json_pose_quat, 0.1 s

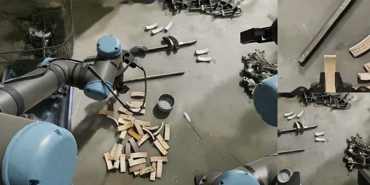R 372 -370 421, 48 -1 -88, 1 -100 2, 88. L 419 53 45, 0 -1 -100, -69 -72 0, 18. Camera -17 -29 950, 42 -1 -91, -4 -100 -1
{"right": {"position": [0.372, -0.370, 0.421], "rotation": [0.007, 0.969, 0.005, 0.245], "gripper": 0.088}, "left": {"position": [0.419, 0.053, 0.045], "rotation": [0.002, 0.929, -0.371, 0.003], "gripper": 0.018}}

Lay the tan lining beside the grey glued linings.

{"left": {"position": [0.419, 0.053, 0.062], "rotation": [0.002, 0.928, -0.372, 0.004], "gripper": 0.000}}
